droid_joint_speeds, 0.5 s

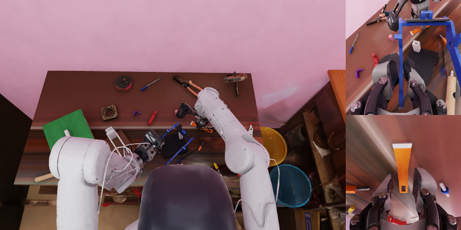R joints 13 -91 -60 -34 32 -39 58, 564 -147 19, 0 1 -100, 90 -43 0, 33. L joints -48 -93 80 -126 -51 17 64, 438 49 163, 72 -60 -35, -69 -68 -26, 6. Camera 78 14 1111, 45 -2 -90, -1 -100 1

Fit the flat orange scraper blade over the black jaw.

[-0.05, -0.02, 0.00, 0.07, 0.00, -0.01, 0.02, 1.00, 0.00, 0.00, 0.00, 0.00, 0.00, 0.00, 0.00, 1.00]
